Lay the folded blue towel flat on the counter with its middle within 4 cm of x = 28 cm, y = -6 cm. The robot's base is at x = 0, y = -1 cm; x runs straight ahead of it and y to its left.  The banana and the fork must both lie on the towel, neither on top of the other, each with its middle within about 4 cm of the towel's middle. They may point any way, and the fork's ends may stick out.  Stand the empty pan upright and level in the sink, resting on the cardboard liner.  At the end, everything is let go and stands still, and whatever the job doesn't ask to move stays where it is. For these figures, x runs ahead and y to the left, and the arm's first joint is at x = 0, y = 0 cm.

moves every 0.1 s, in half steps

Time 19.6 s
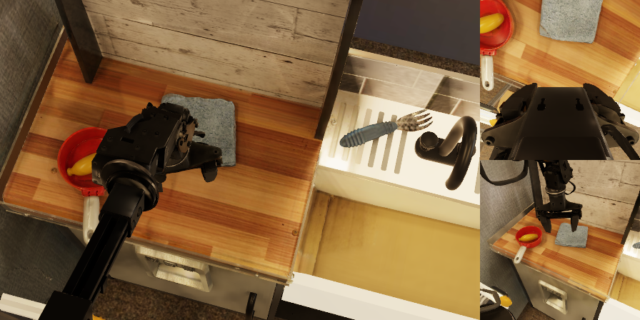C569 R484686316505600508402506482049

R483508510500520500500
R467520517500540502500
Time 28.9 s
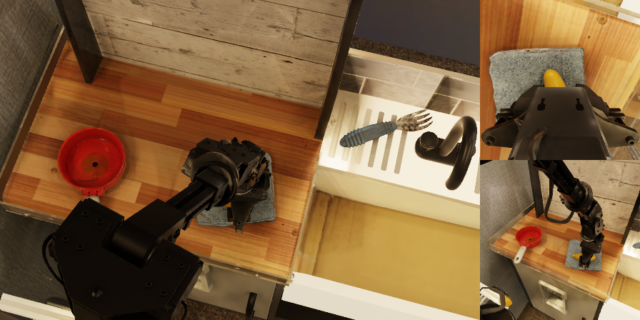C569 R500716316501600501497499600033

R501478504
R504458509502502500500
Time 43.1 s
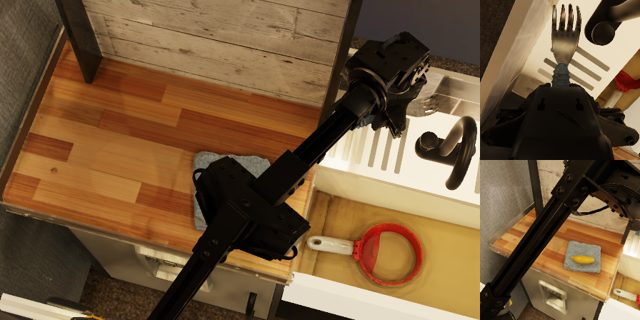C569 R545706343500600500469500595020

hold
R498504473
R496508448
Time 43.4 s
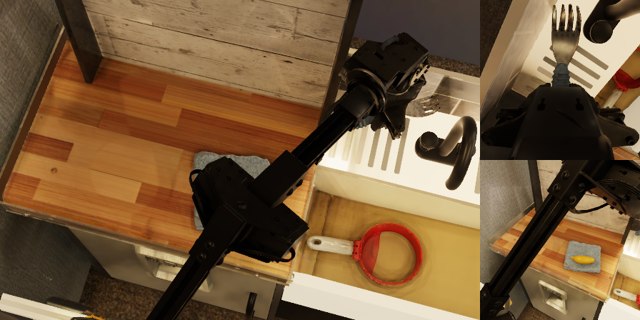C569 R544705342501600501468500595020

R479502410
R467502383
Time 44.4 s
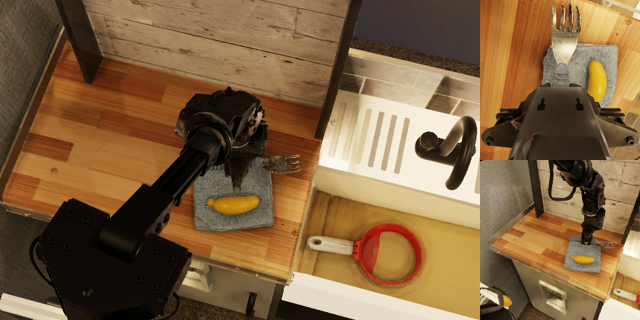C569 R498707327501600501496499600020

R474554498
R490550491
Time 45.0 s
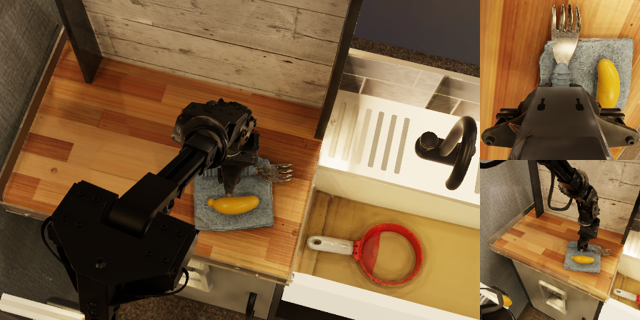C569 R497714327501600501497499600025

R498508493498500501508
R499508494
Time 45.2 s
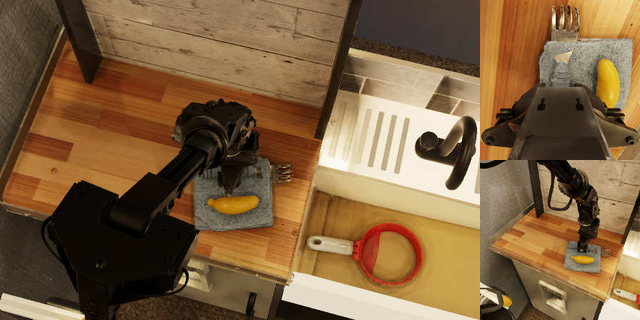C569 R497714327501600501497499600030

R498508493
R498508493
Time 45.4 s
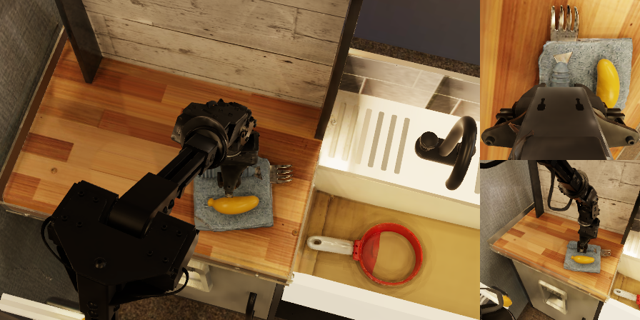C569 R496714327501600500497500600030

R499508496
R500504498
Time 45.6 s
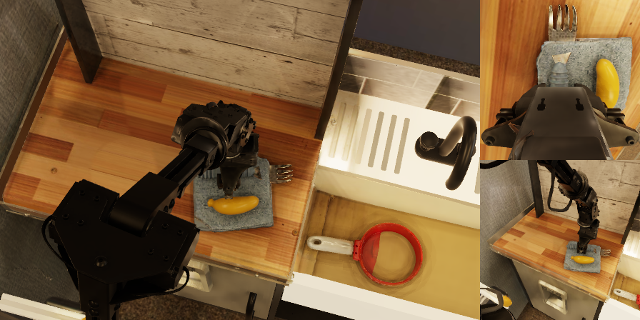C569 R496715327501600500497500600030

hold
hold
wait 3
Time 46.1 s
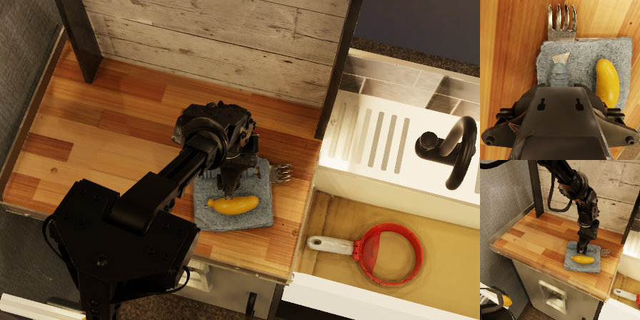C569 R496715327501600500497500600030

R501472504502500499500
R504444509503500497500
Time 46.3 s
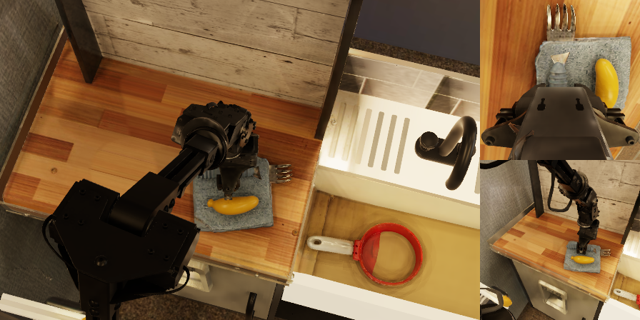C569 R496714326500600498497502600030

R504404507503498497511
R503374503503498497511
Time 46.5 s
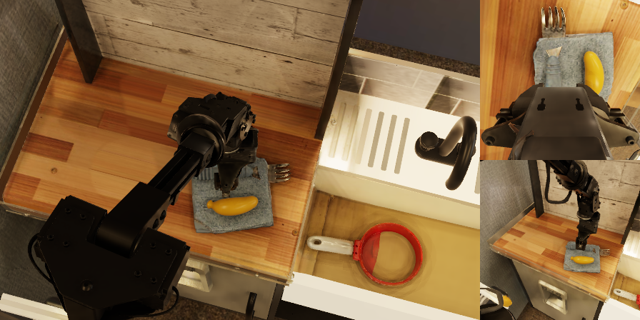C569 R496705325499600496497504600037

R504386507507500496515
R504416507505498495509
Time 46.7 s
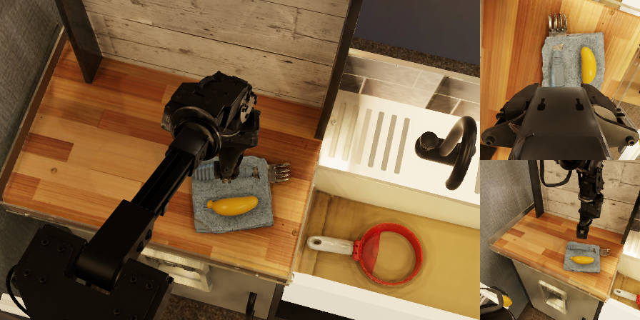C569 R496695326499600498497502600046

R503454503503498497505
R503478505
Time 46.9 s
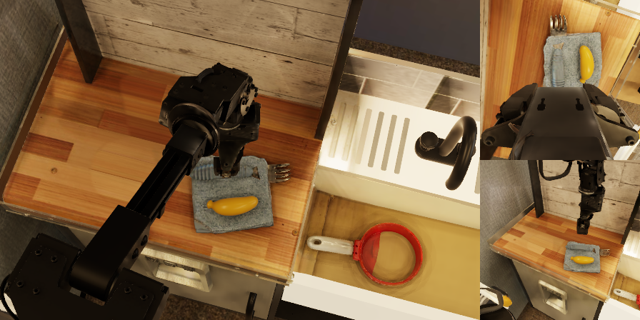C569 R496692326500600499497501600049

R501490502
R503492503
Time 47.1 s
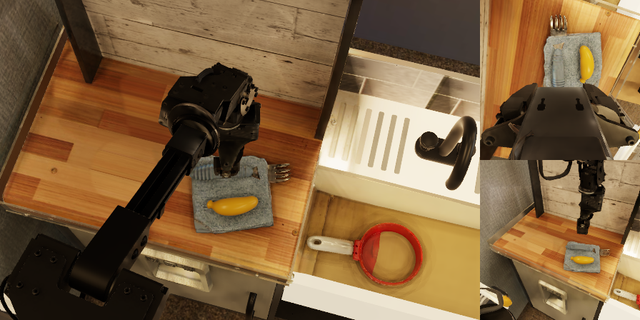C569 R496692326500600499497501600049

R501492502
R501492502
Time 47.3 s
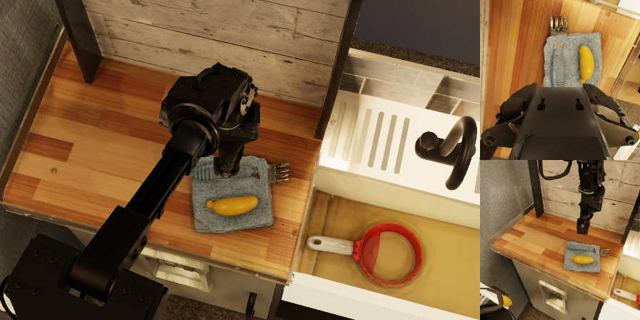C569 R496692326500600499497501600049

R501492502
R501494502
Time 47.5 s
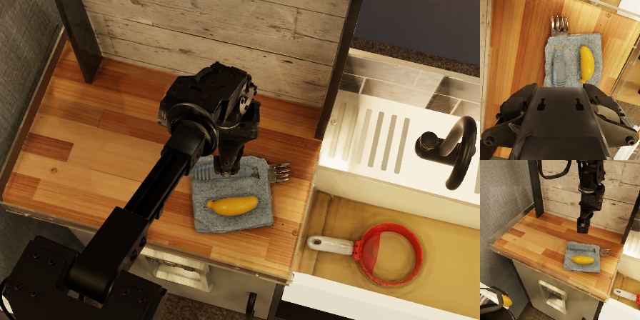C569 R496691326501600500497500600049

hold
hold
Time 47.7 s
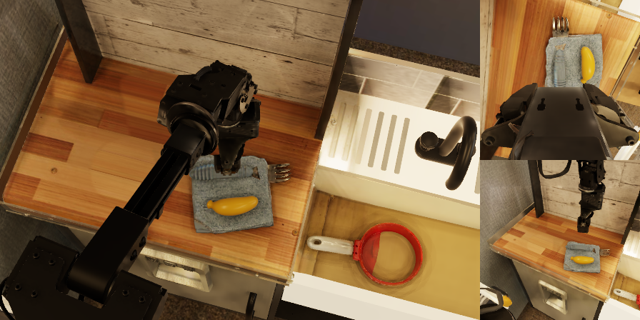C569 R496691326501600500497500600049

hold
hold
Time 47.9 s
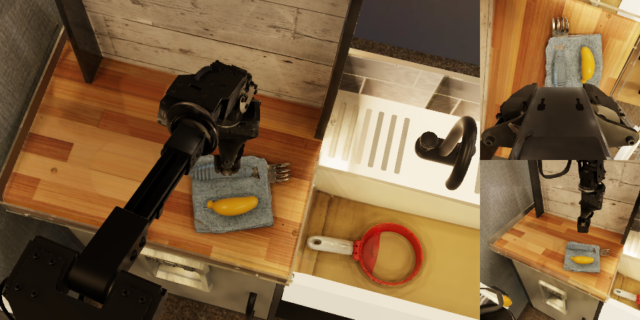C569 R496691326501600500497500600049

hold
hold
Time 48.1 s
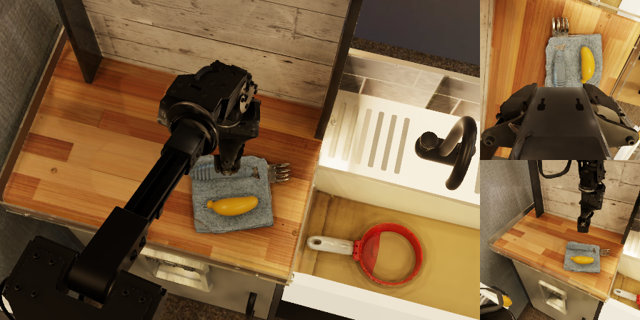C569 R496691326501600500497500600049

hold
hold
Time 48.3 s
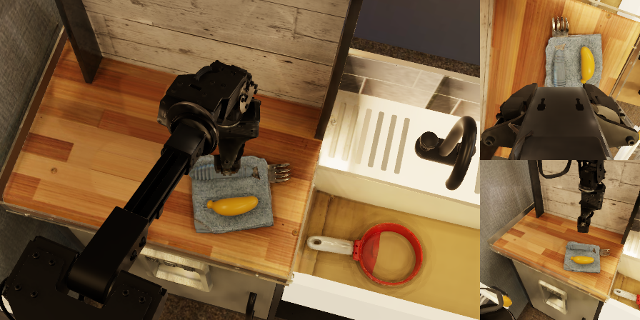C569 R496691326501600500497500600049

hold
hold
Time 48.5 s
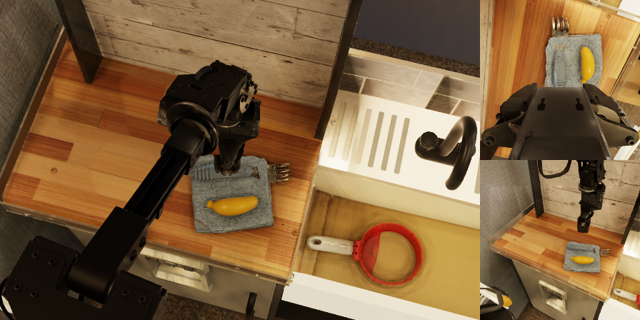C569 R496691326501600500497500600049

hold
hold
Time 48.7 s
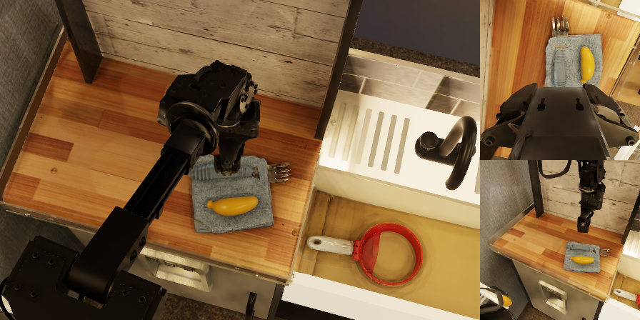C569 R496691326501600500497500600049

done
